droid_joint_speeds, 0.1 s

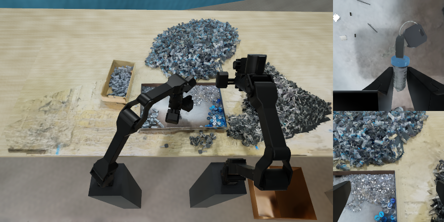R joints 0 69 74 -44 1 -1, 351 -279 284, 78 -2 -63, -1 -100 2, 86. L joints -45 132 113 -74 -1 56, 312 -33 43, -2 3 -100, -98 19 3, 11. Camera -173 24 906, 50 -2 -87, -1 -100 2

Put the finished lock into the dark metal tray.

[0.00, 0.00, 0.00, 0.00, 0.00, 0.00, 0.00, 0.01, 0.02, -0.18, 0.20, 0.00, 0.01, 1.00]
